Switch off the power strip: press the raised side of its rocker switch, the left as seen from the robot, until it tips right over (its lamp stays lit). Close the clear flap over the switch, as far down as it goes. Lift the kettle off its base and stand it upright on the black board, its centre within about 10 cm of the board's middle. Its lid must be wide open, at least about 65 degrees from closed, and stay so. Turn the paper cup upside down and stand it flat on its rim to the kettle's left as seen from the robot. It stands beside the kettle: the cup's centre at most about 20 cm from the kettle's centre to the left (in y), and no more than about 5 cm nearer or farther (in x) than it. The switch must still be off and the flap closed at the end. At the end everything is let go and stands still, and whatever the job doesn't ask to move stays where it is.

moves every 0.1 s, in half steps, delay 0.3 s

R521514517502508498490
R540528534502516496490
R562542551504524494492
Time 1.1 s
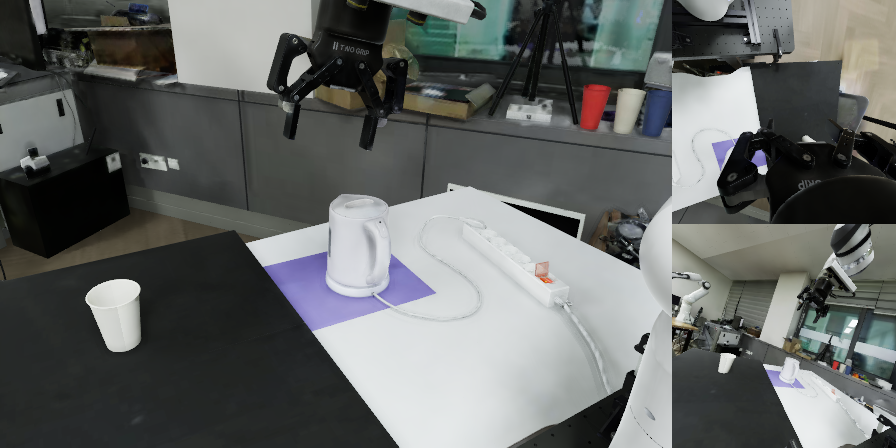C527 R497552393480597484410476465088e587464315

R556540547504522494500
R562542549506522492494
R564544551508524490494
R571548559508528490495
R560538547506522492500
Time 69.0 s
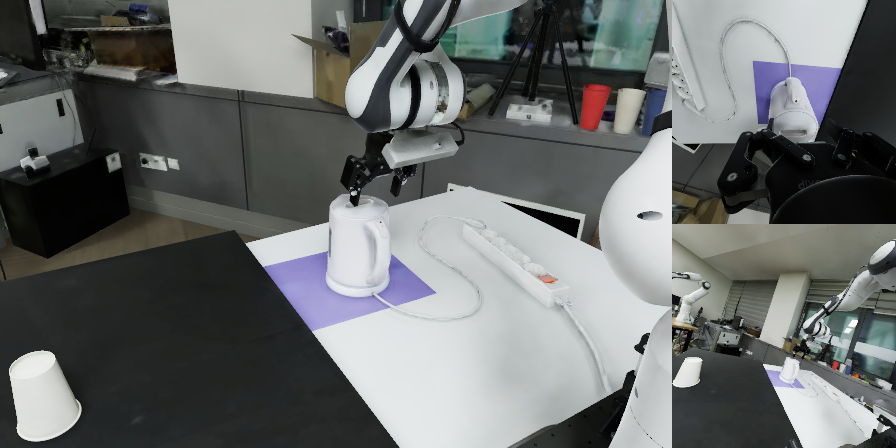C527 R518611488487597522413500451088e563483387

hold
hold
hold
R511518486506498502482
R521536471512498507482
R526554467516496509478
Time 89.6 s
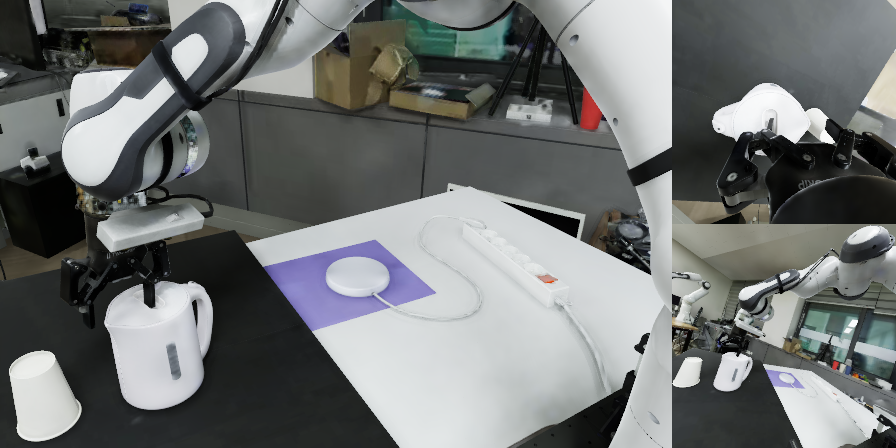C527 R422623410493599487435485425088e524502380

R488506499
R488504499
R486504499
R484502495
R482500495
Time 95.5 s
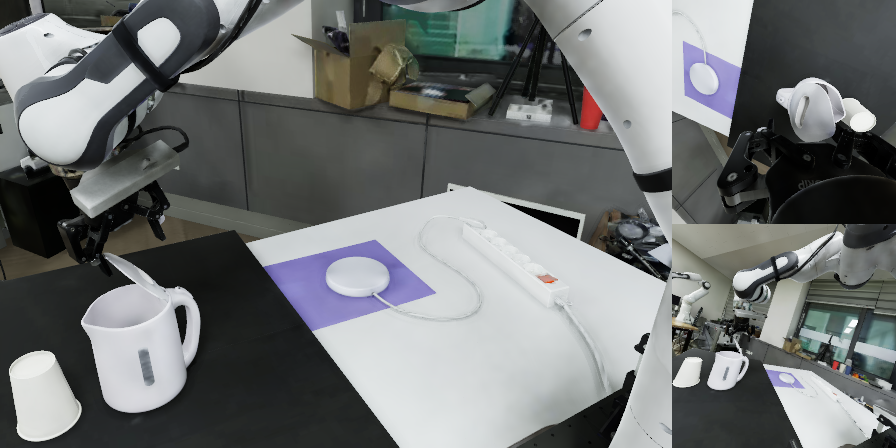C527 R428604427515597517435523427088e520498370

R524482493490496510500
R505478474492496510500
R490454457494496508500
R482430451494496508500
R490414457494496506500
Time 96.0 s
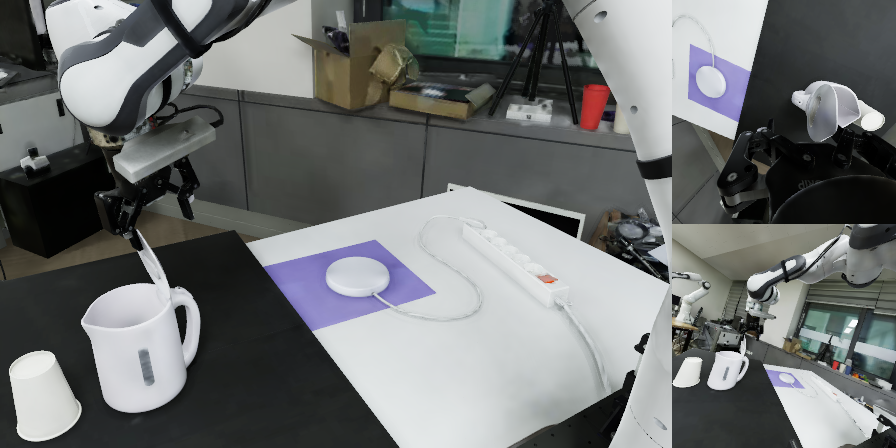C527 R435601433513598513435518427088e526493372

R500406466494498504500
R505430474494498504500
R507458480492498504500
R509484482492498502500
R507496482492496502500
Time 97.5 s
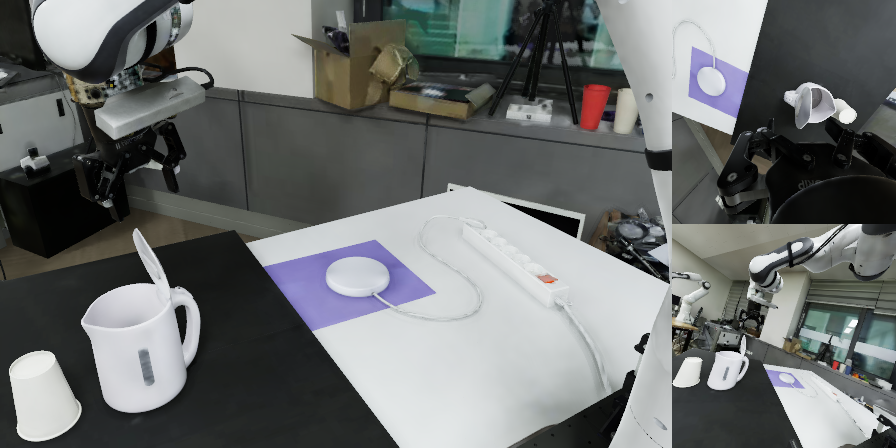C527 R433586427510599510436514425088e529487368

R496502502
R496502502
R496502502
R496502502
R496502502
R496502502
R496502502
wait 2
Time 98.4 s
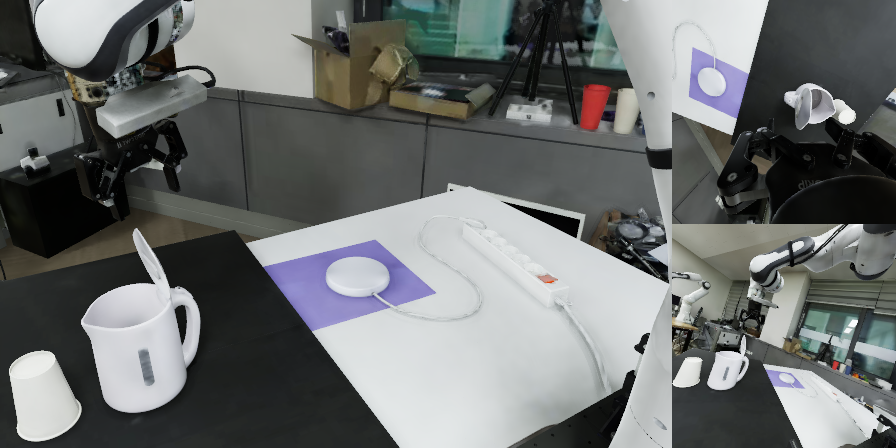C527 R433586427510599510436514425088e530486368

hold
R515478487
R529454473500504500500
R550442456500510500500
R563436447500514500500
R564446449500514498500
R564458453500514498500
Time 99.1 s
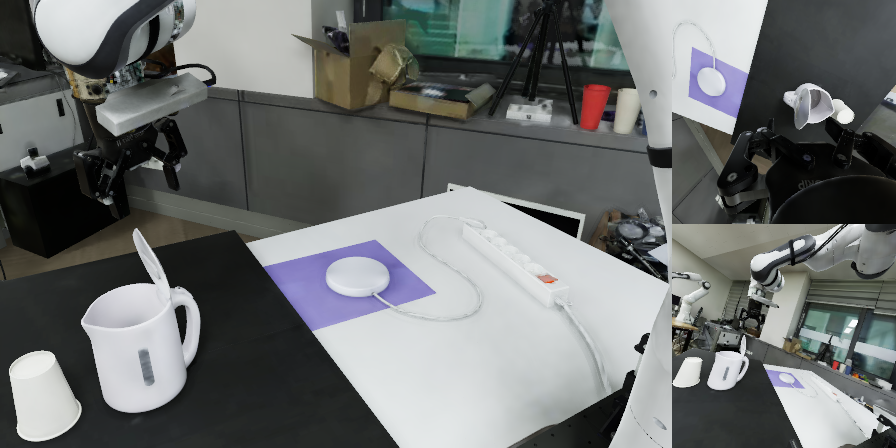C527 R434583425509599510435513425088e532484366

R558470459500514498500
R552478462500512498500
R542482468500510498500
R533482474500510500500
R525484479500508500500
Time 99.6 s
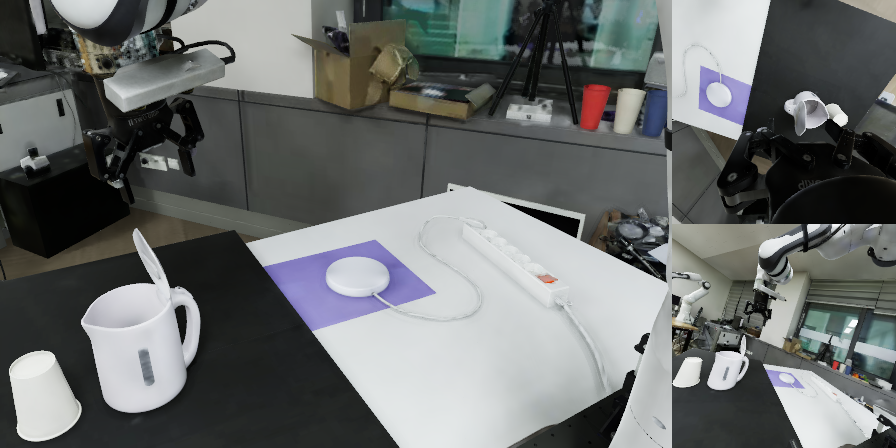C527 R443576417510599509430513430088e539476360

R521486483500508500500
R519486485502508500500
R519486485502508500500
R517484485500508502500
R513486489500506502500
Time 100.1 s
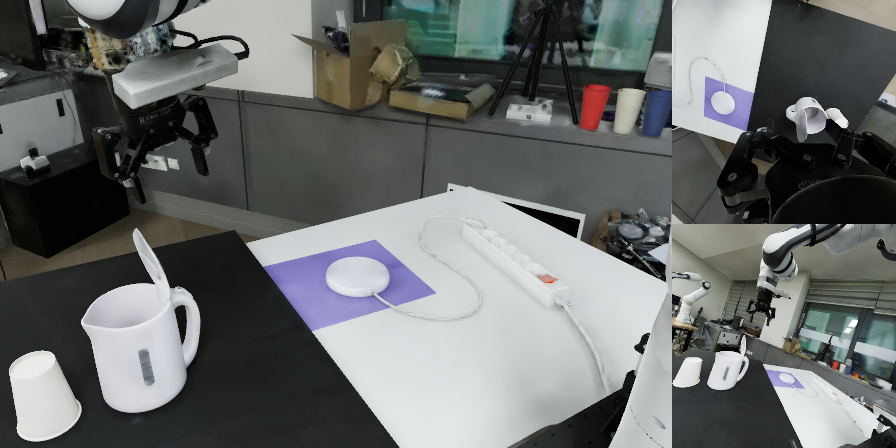C527 R447574414511599509428514432088e543473357

R508488492
R504490496
R502492498
R500492498
R500492498
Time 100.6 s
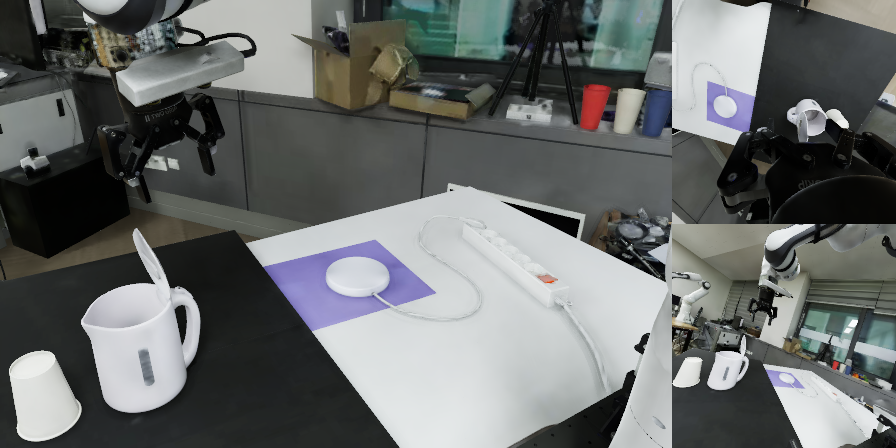C527 R449573412511599508427514434088e545471355

R500492498
R500494498
hold
hold
hold
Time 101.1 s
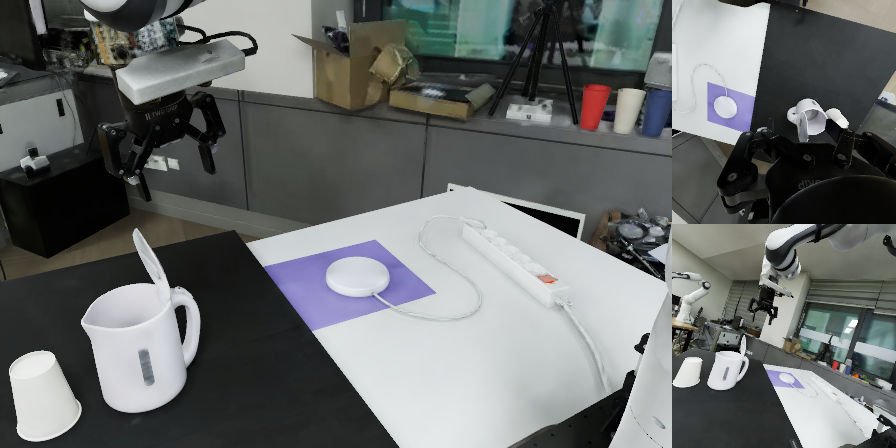C527 R449572412511599508426514435088e545471355

hold
hold
hold
hold
hold
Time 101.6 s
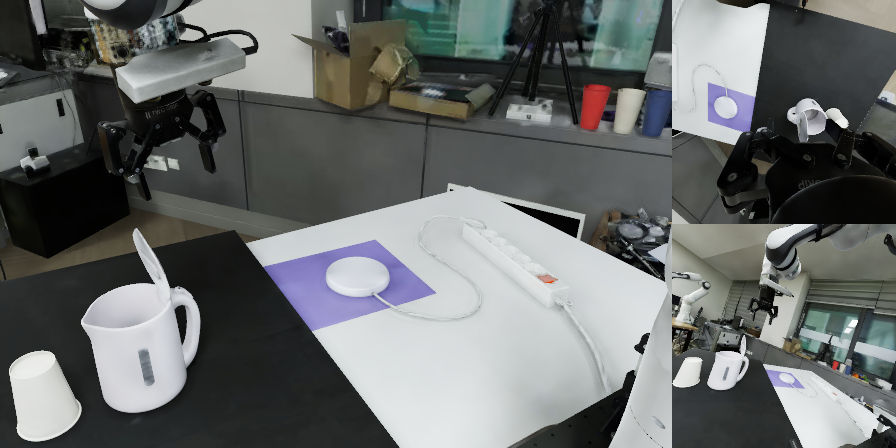C527 R450572412511599509425514435088e545471355

hold
hold
hold
hold
hold
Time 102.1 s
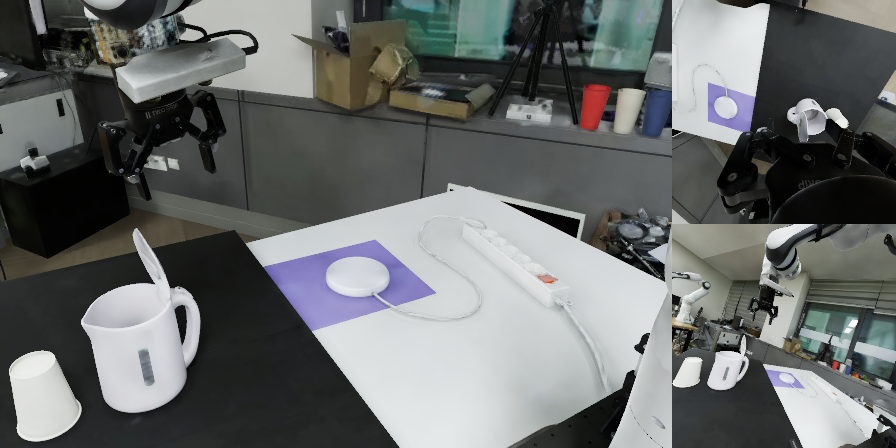C527 R450572412511599509425514435088e545471355

hold
hold
hold
hold
hold
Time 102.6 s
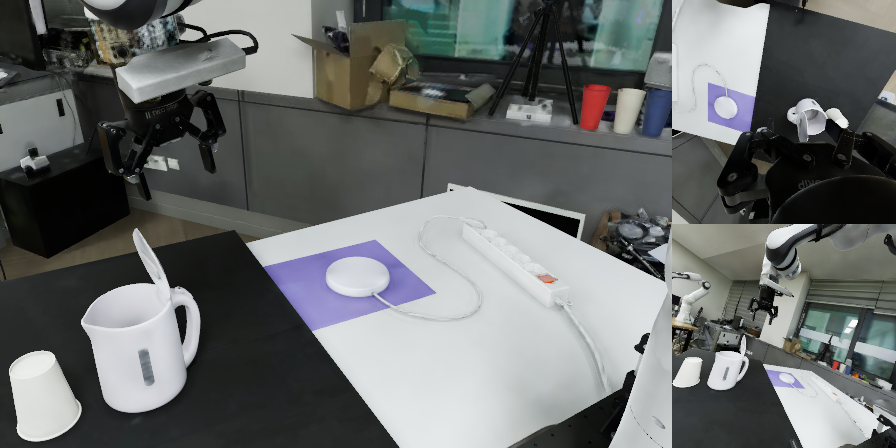C527 R450572412511599509425514435088e545471355

done
